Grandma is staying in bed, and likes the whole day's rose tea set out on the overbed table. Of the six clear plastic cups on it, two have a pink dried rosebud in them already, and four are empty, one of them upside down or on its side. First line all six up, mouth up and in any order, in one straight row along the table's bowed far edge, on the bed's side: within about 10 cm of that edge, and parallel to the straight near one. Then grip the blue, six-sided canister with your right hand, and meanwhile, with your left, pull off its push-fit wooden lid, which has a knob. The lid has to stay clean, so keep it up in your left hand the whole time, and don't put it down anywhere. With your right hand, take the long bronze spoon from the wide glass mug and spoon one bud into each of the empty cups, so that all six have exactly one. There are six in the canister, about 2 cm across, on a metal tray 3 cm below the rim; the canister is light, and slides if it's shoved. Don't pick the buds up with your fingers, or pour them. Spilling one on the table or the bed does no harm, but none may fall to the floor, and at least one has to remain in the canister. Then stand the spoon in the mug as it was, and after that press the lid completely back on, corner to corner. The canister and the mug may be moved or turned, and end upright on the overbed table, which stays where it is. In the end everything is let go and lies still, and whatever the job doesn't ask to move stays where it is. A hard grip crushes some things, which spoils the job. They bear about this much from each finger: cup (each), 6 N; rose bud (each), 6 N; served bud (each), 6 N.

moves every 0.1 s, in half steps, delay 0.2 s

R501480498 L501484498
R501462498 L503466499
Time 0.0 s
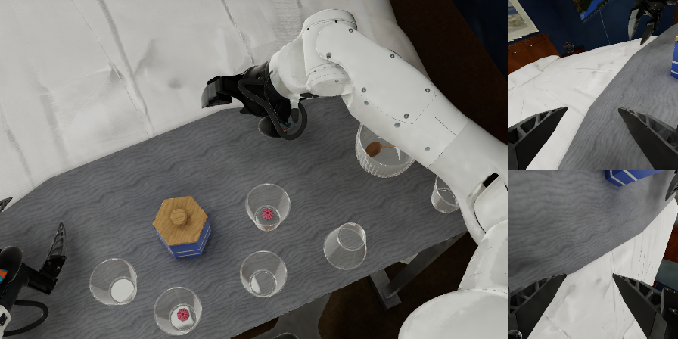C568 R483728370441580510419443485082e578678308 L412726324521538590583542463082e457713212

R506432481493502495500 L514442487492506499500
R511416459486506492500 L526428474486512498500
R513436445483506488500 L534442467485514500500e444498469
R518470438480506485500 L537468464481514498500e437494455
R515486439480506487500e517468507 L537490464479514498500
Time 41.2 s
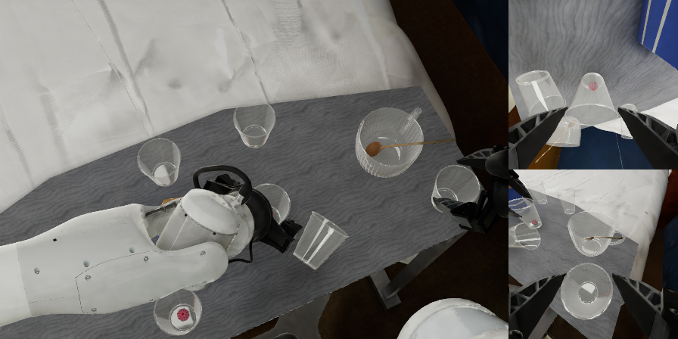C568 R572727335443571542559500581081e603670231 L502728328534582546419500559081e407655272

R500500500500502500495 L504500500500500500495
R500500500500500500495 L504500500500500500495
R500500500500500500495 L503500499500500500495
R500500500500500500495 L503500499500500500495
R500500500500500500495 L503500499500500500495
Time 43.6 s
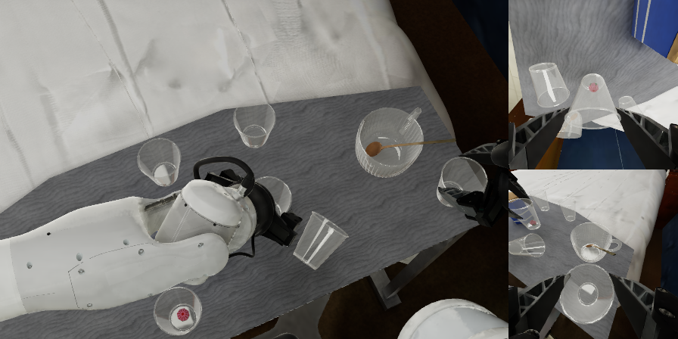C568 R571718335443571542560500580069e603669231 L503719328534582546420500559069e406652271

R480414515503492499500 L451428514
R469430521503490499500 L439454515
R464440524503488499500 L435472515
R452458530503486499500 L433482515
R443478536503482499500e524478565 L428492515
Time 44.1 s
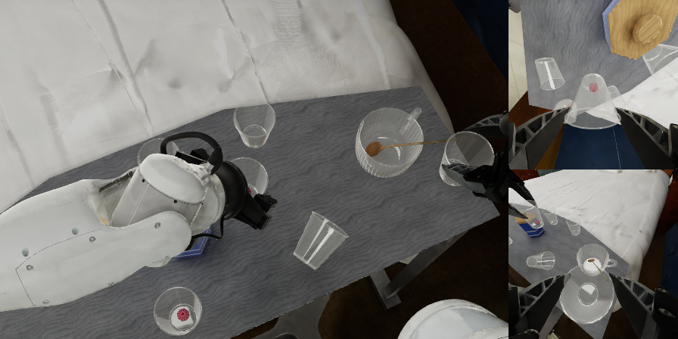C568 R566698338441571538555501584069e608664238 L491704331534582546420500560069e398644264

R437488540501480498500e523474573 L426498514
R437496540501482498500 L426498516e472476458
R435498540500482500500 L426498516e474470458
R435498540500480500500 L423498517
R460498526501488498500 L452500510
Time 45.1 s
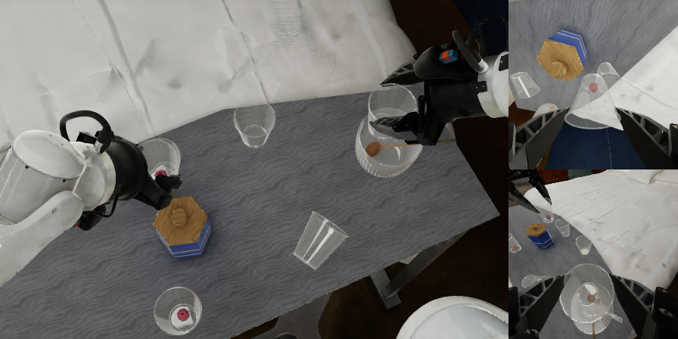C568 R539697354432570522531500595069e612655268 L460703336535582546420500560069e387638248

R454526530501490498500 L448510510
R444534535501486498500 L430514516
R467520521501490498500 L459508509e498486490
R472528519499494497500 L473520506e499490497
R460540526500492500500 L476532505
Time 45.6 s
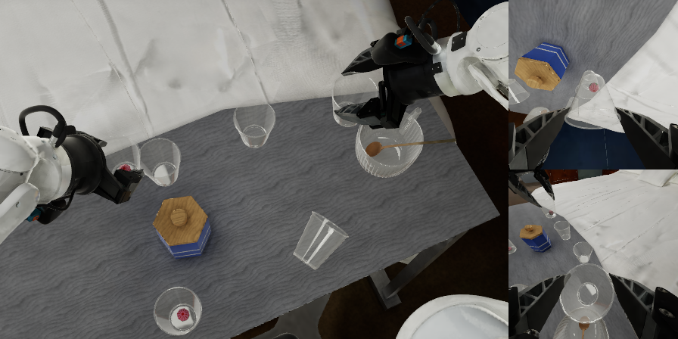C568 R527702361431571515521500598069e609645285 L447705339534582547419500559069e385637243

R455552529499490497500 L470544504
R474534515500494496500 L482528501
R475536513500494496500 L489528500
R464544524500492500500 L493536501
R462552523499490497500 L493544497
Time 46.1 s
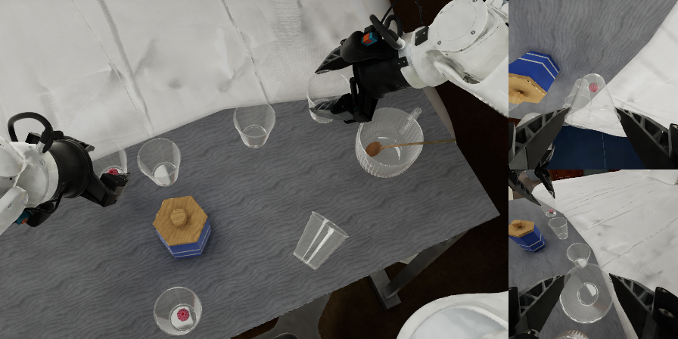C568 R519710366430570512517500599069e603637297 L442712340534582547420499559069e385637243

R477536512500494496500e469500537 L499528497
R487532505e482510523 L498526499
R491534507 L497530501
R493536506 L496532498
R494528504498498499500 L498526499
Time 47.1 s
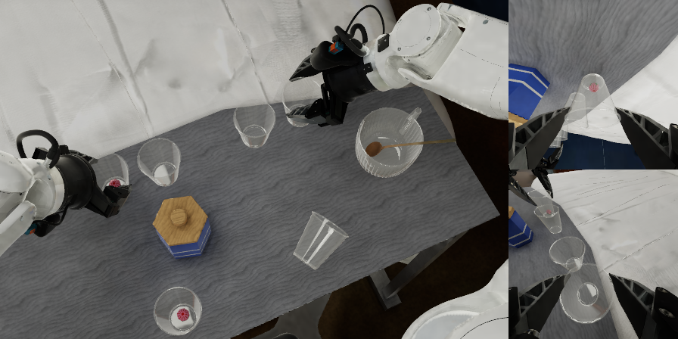C568 R511724371430571508511500599069e591635310 L440725340534582547419500559069e386642245

R501514503 L500514500
R499512502 L500512500
R500506500500500500513 L500508500500500500512
R502502501502500501513 L500502500500500500512
R501500503502500501508 L500500500500500500508
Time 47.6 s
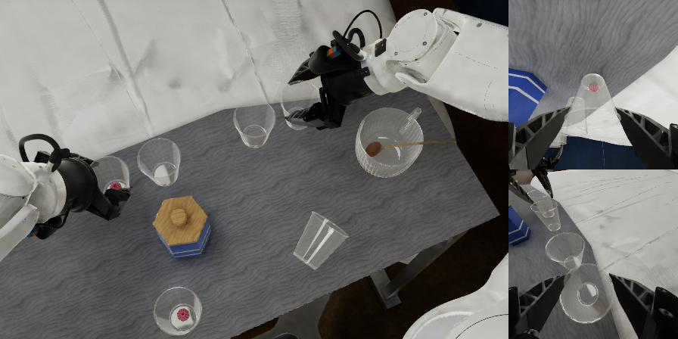C568 R511727371430571508511500599072e590636312 L440728340534582546419500559071e386643246

hold
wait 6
R509482499 L497482497
R519464497 L493466491
R528442486500492500500 L493442475501504498500
R534432471500484500500 L497428462501508498500
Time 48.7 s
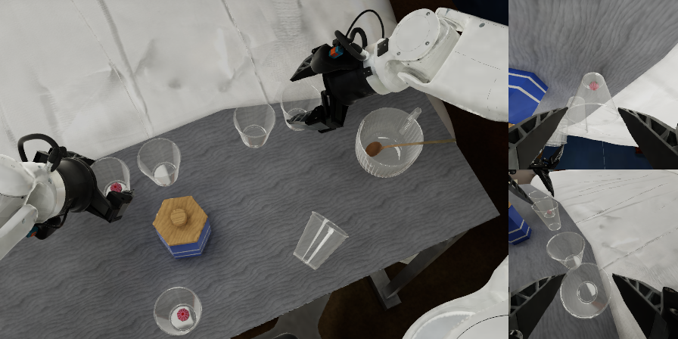C568 R512726371430571508511500599081e591636310 L440726339534582546419500559081e386642244

R526454465501478503500 L511448450502518501500
R516482459501476503500 L528474440502526501500
R512500457500476500500 L531490439498524499500
R509502458500474500500 L530492441500524500500
R508504456500472500500 L532496440500526500500
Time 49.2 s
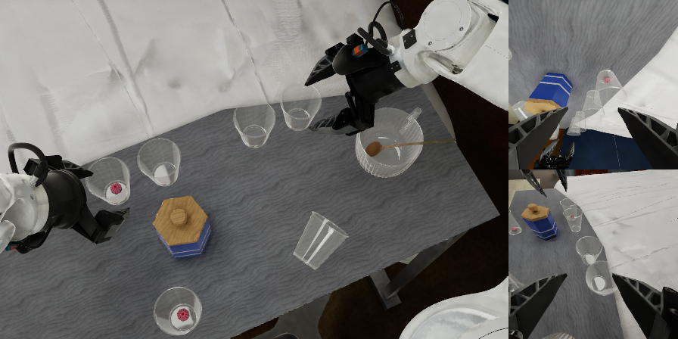C568 R519717362430571495493500600081e597635304 L443715328540582541429500570081e383637235

R508506460501476498500 L532498442500524500500
R507506457501474498500 L531496444500524500500e495508476
R507504453500470500500 L533496438500528500500e495510476
R507504457500474500500 L531498444500524500500
R507506457500474500500e503510499 L533498443500524500500
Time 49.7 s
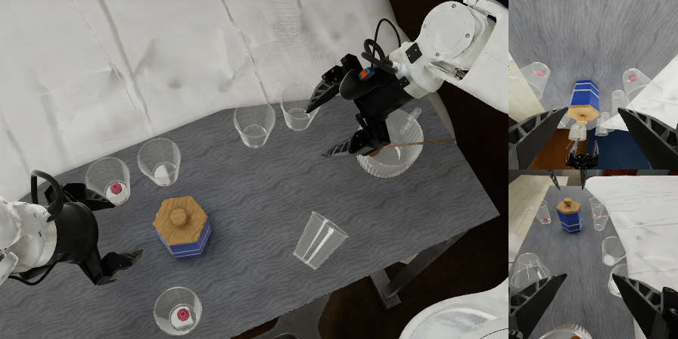C568 R521718351433572479469499595081e597635304 L451714313548582531447500585081e382636229

R507508453498472499500 L534498436500526500500
R507508457498476499500 L532496442500524500500
R508506456500474500500 L531496444500524500500
R508506451500470500500 L532496440500526500500
R506506455498474499500 L530498445498524499500
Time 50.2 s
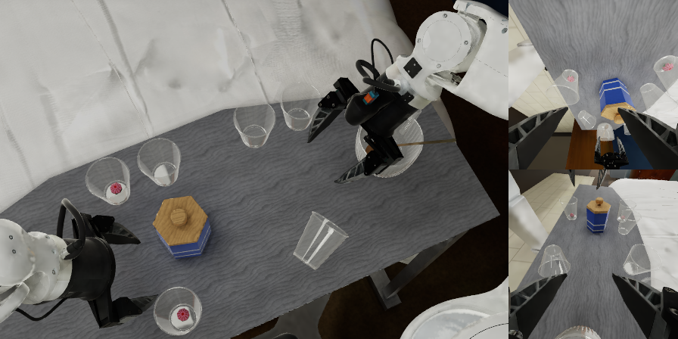C568 R523720341441572464448500585081e597636304 L459714298554582519467500594081e381636225

R506506457498476499500 L522498459500518500500
R507506459501476498500 L514500471500512500500e499508493
R507506464501478498500 L512498477500510500500
R504502471500482500500 L510498482500506500500
R503502477500486500500 L507500490
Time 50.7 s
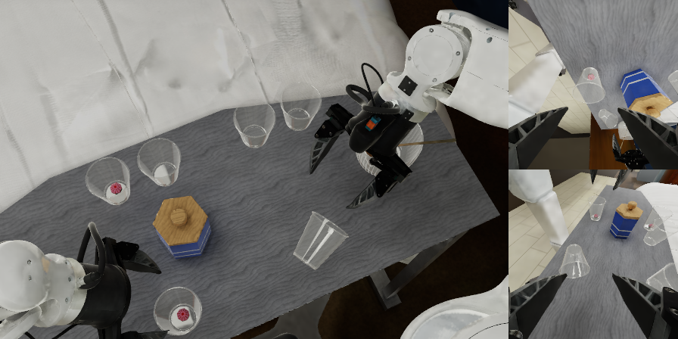C568 R526721330451572452430500572081e597636305 L465713287556582510483500599081e381636224

R502502479500488500500
R503502482498490499500
R503500484498492499500
R502500486500492500500
R503502484500490500500
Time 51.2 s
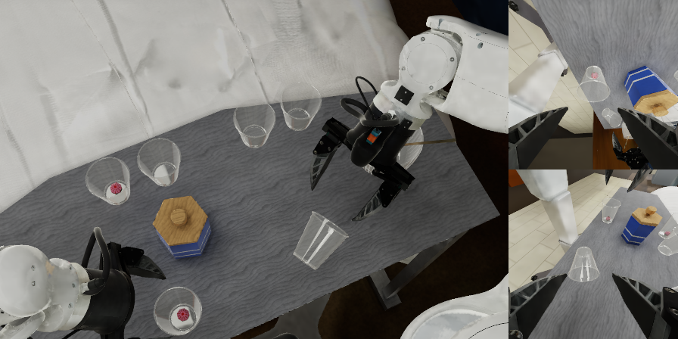C568 R527722325456572447423500563081e596636305 L466713285557582509485500599081e381637224

R504502486500492500500
R501500492
R500498496
hold
hold
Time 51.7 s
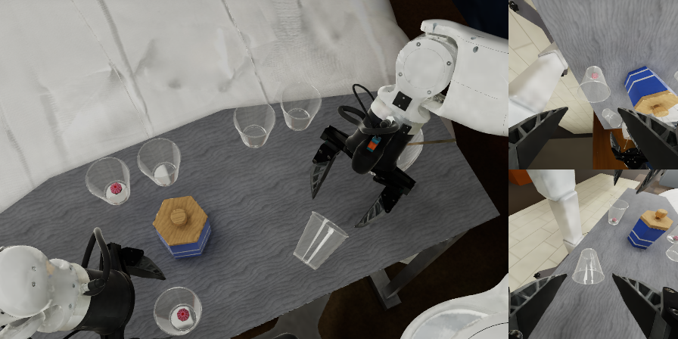C568 R527722323459573445420500560081e596636306 L466713285557582509485500599081e381637224

hold
R494516493 L506518502
R490534487 L512536503
R488554477 L520554500
R484558476 L522558499
R491540481 L515540496
R494532484 L512532498
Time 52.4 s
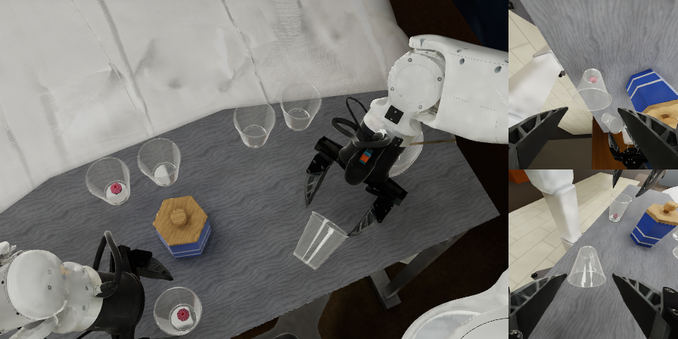C568 R525730320458573445420499560081e594637308 L468721286556582510484499599081e381639228

R492534488 L512534503
R496524489 L510526498
R501510494498500499495 L505510498498502499495
R500502500500500500495 L502502501501502498495
R500502500500500500495 L500500500501500498495
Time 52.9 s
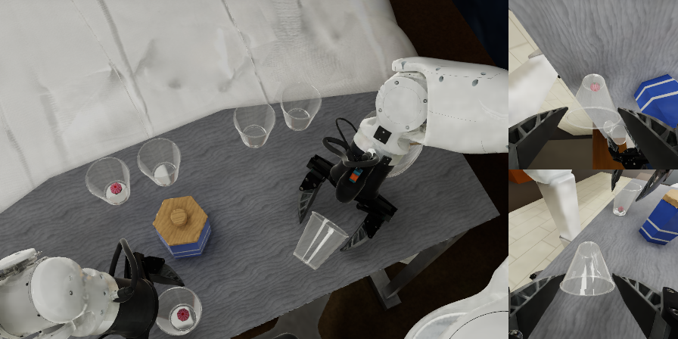C568 R523737317459572445420500559081e591638311 L471728286556582509485500599080e382642233

R500500500500500500495 L500500500500500500495
R500500500500500500495 L501500498500500500495
R500500500500500500495 L503500499500500500495
R500500500500500500495 L500500500500500500495
hold
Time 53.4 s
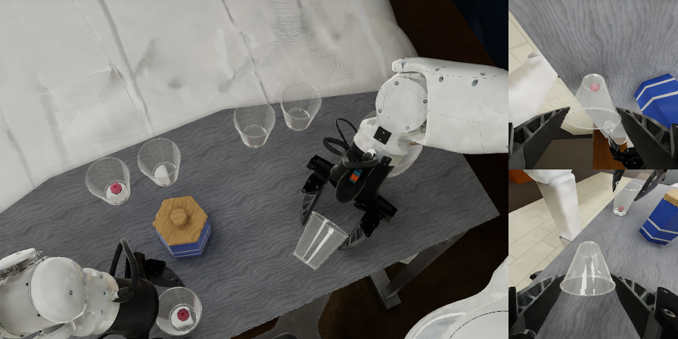C568 R523737317459572444420500559071e591638311 L471728286557582509485500599072e382642233

hold
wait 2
R500486500 L500484500
R500470500 L500470500
R497460501 L501462503
R497460503 L499462502
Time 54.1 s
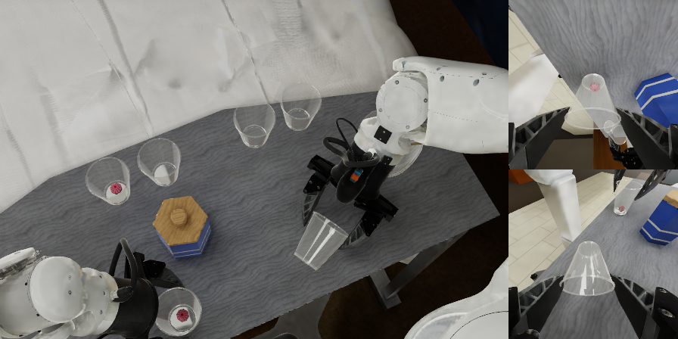C568 R523736317460572444419501559069e592638310 L471727286557582508485500599070e382642233

R497474503 L499476502
R497490503 L502490501
L501498498
hold
hold
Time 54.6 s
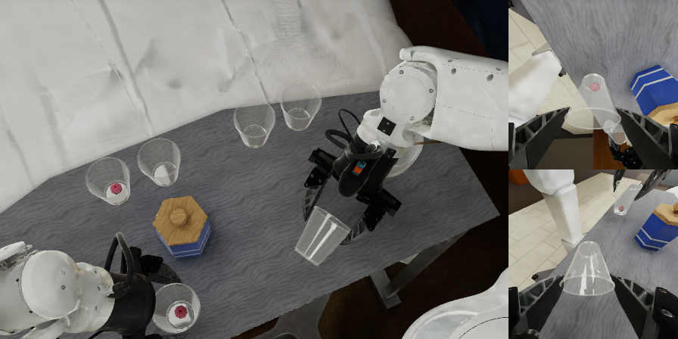C568 R523730317459573444419500559069e595637307 L471721286557582509485500599070e382639231

hold
R497478503506496502500 L488498512500498500500
R494460504510490502500 L474500526500496500500
R489448510517484505500 L456500542500492500500
R486446513519482506500 L446500549500490500500
R486452513517484507500 L450500546502490501500
R486466513517482505500 L450500546500492500500
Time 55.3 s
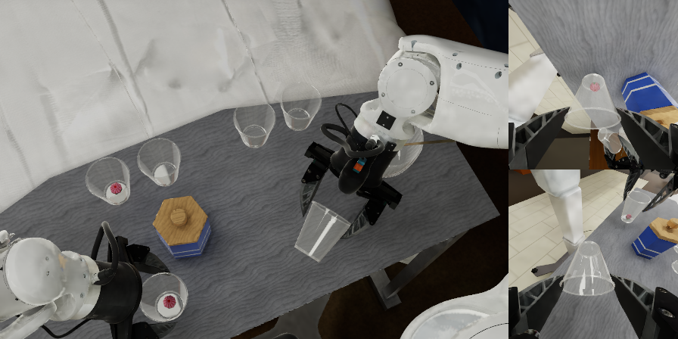C568 R522722318462576447415494552069e596635305 L465721291557582510482501598070e382639230

R486476513519482506500 L446500549500492500500
R483478514519480506500 L444500554502490501500
R480482515519482506500 L447498551500490500500
R480486515519480506500 L446498551500490500500
R481488514519480506500 L445500552500492500500
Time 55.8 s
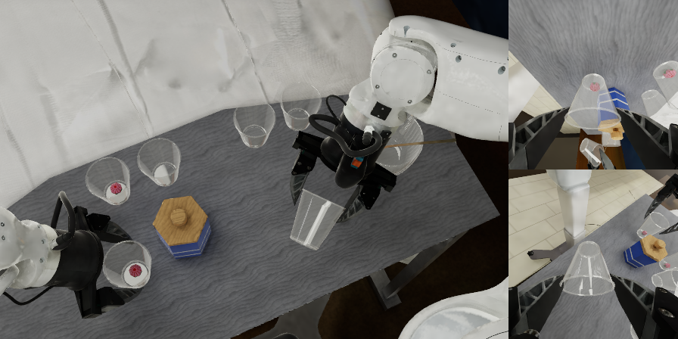C568 R518715321466582454409483537069e597633305 L452721303556582515474500597070e382639231

R478492515519480506500 L446500551500492500500
R478496515519480506500 L446500551500490500500e503512514
R478498515520482504500 L446500551500490500500e504514517
R478498515520480504500 L446504551500492500500
R478498515519478506500 L446504551502492501500
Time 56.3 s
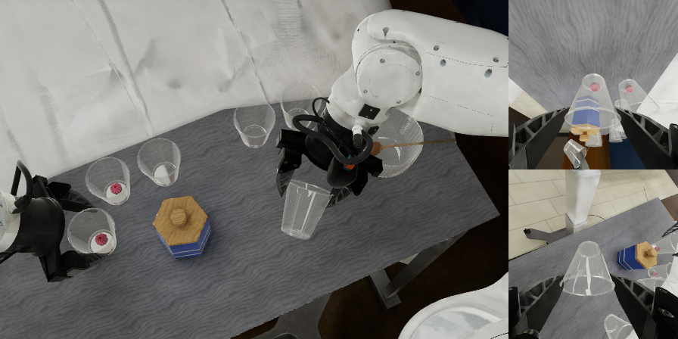C568 R513713326469588464405473515069e595631307 L436720317554582519466501594070e383639235

R479500513517480505500 L452504545500492500500
R477500514521478507500 L456518542500494500500
R472500519525474507500 L456532542500496500500
R470500520527472507500 L469538526
R471502518527470507500 L486536513
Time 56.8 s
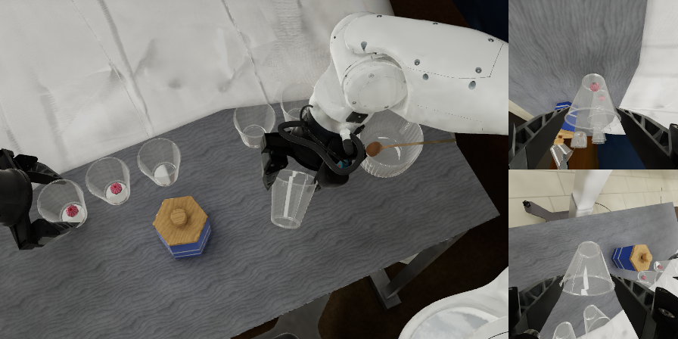C568 R508713330470592475406467494069e593630308 L425723328553582523461500592070e384641241

R471502518525470508500 L497524503500500500512
R468502519525472508500 L500510500500500500512
R467502521527472507500 L500502500500500500508
R468504519525472507500
R466504518525472507500
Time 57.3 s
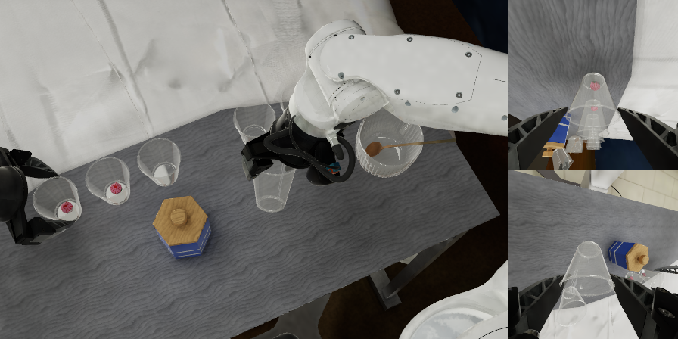C568 R500713336468594490414466462069e590630311 L422728330553582523460500592080e386644245

R465506520525472507500
R465508520525470507500
R465508522525472507500
R464510524525472507500
R460510526527472507500
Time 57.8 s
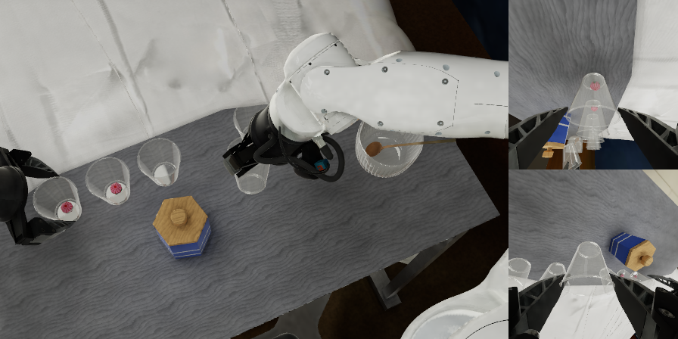C568 R491714342462592505429474434069e587632313 L422728330553582523460500592081e386644245

R460512526525472507500
R460514526525472507500
R460516528525474507500
R460520526525474507500
R477516514514484504500
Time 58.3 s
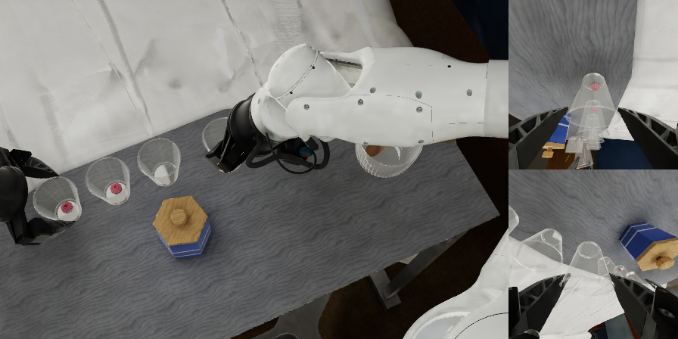C568 R481716350453586517450489414069e583634317 L422728330553582523460500592081e386644245

R489526506506492501500
R487530510506492501500
R489536506506492501500
R491528507506494502500e491520507
R495522502e494516504
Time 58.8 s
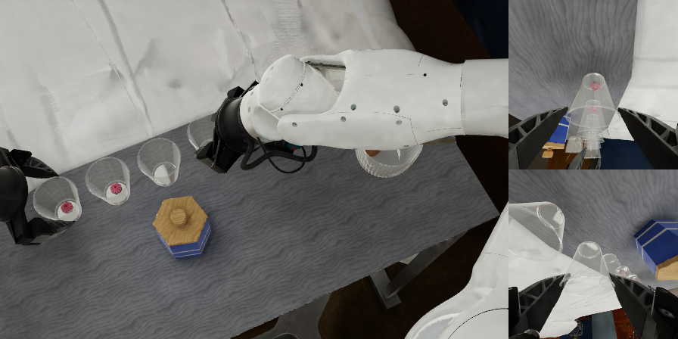C568 R475721354447582521461499408069e579635320 L422728330553582523460500592081e386644245

R497516501
R498514499
R500516500
R500518500
R500518500
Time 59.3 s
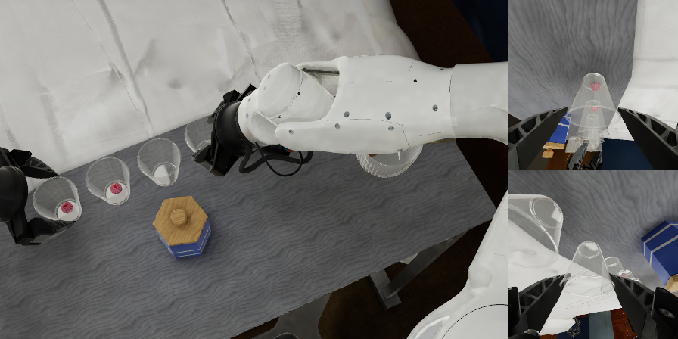C568 R474725355446581521463500407069e577638321 L422728330553582523460500592081e386644245

R501518498
R501512498
R500506500501498498513
R500502500501500498513
R502502501500500500508
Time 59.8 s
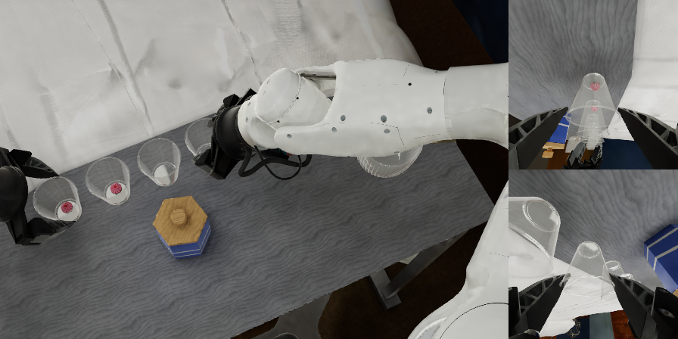C568 R474728355446582521463500407074e576639321 L422728330553582523460500592081e386644245

hold
hold
hold
hold
hold
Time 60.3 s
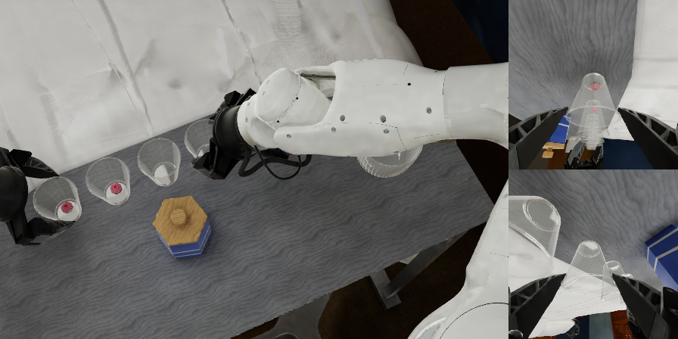C568 R474728355446582521463500407081e577639321 L422728330553582523460500592081e386644244

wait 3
R505482498 L494482498
R511464494 L489464495
R516442489496506500500 L482442492496494498500
R519430486491510501500 L482432490493488495500
R512444488485520504500 L492444492489478491500
R508466486479528504500 L503464493483472488500
R506488481475528502500 L510482491481470488500
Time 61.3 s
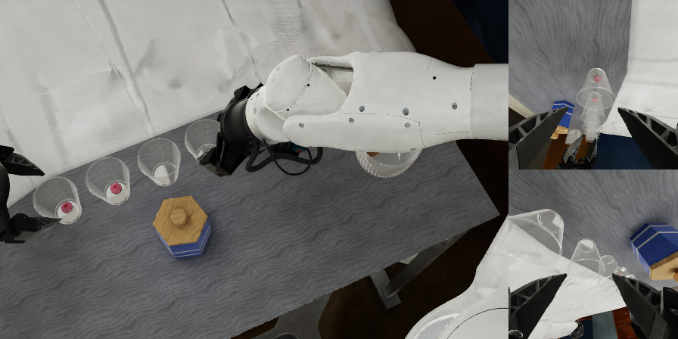C568 R478718352448583519458495409081e582636318 L419718328553581522455505589081e384640241

R501492483477528503500 L511488494482470486500
R498496484477528503500 L511490494482470486500
R499498482476528505500 L511492494481470488500
R499498482474528504500 L512492492481470488500
R502498481475528502500 L512492492482470486500
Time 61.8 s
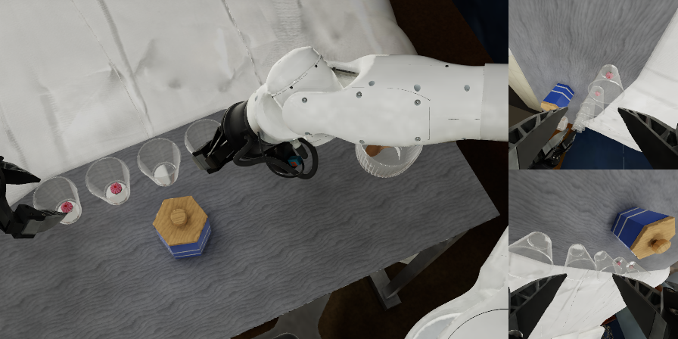C568 R479715348450585515436475427081e583636317 L422714326556579524434526571081e383640237

R500498485477528503500 L512492492480470485500
R499498482475528502500 L512494492480470487500
R501498483475528502500 L512494492481472488500
R498498484477528503500e505512498 L512492492482472486500
R499498482475528502500e506514496 L512492492480470485500
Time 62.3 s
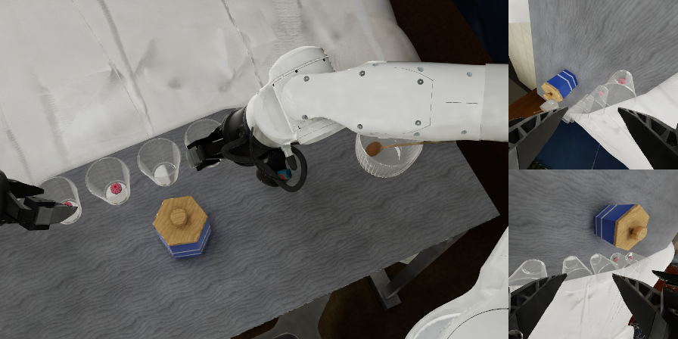C568 R479715344450587508421459454081e584636317 L425712325559577526422545544081e382641233

R501500478474528504500 L512492492480470487500
R502500481474528504500 L513492490481470488500
R502500481475528502500 L513492490482470486500e498484484
R501500483475530502500 L514494488480472485500e498478488
R502498481474528504500 L510494491481472489500
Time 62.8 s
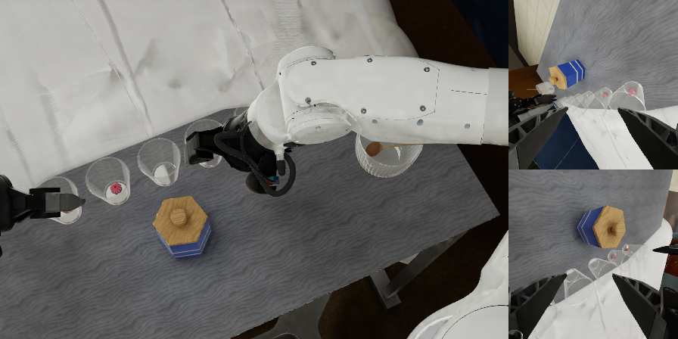C568 R479715340449586501415450487081e585638316 L428711323560574529421560513081e381643229

R502500479475528502500 L510492491481470488500
R502500481475528502500 L513492490481470488500
R501498478474528504500 L511492490480470487500
R502498479475528502500 L513492490480472487500
R502498479475528502500 L510492491481472488500
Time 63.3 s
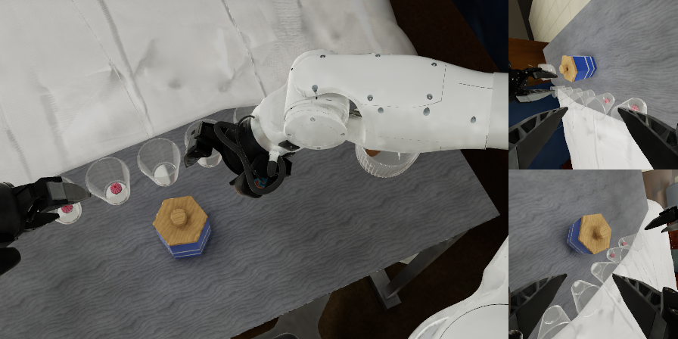C568 R480715335446584496417448522081e586639315 L431709321560573533429568480081e381639226

R500498480474528504500 L512492492481470488500
R500498480474528504500 L512492492481470488500
R502500481475528502500 L513492490482472486500
R501498483474528504500 L513492490480472485500
R499498482474528504500 L512494492480470487500
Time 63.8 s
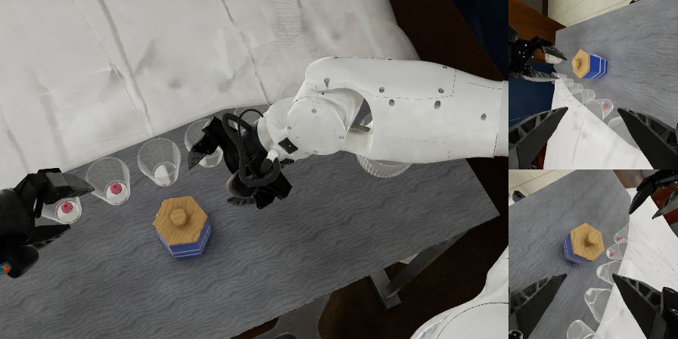C568 R480715331443581492429455554081e589640313 L434708320559572537447569451081e381637222

R501498483475530502500 L512492492481470488500
R500498480475528502500 L513490490482472486500
R500498480474528504500 L513492490482472486500
R502498481474528504500 L515492491480470487500
R502498481474528504500 L516492489480470487500
